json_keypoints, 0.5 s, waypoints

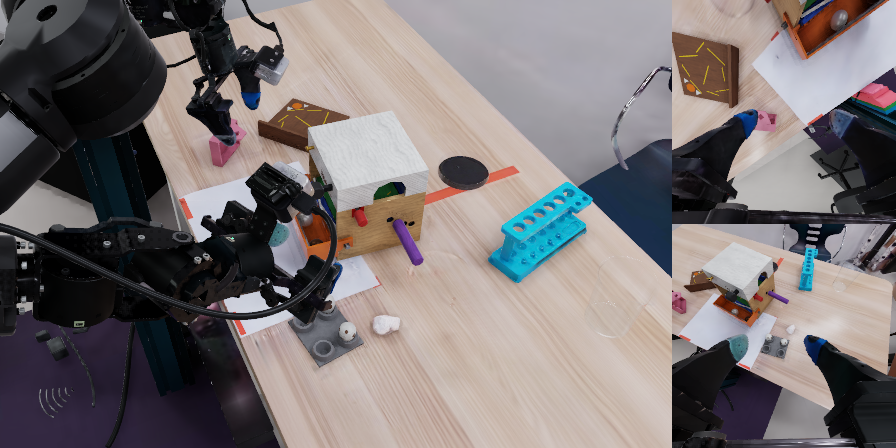R 161 -198 217, 75 33 -58, 41 -91 0, 69. L 200 154 127, 14 -19 -97, -66 -75 5, 89. Camera -18 -644 771, 29 62 -73, 91 -43 0
{"right": {"points": [71.1, -238.1, 286.4, 142.4, -157.3, 217.3, 178.6, -238.9, 216.9]}, "left": {"points": [182.4, 177.2, 243.3, 164.2, 113.6, 129.4, 235.4, 195.3, 124.1]}}

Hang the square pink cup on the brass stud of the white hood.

{"right": {"points": [71.1, -238.3, 286.4, 142.1, -157.0, 217.2, 178.8, -239.5, 216.8]}, "left": {"points": [190.4, 241.3, 184.4, 150.9, 203.1, 64.5, 231.5, 277.0, 64.2]}}
